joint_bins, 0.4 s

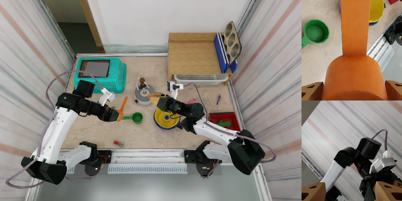R joints 41 65 26 71 -36 71, 179 -24 356, 15 89 42, 67 22 -71, 46. L joints -15 59 65 -78 42 12, 154 149 235, 5 -70 -71, -56 -61 56, 56. Camera -168 -28 960, 48 1 -88, 0 -100 -1

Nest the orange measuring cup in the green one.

128 128 128 128 128 128 125 98 118 126 178 139 73 143
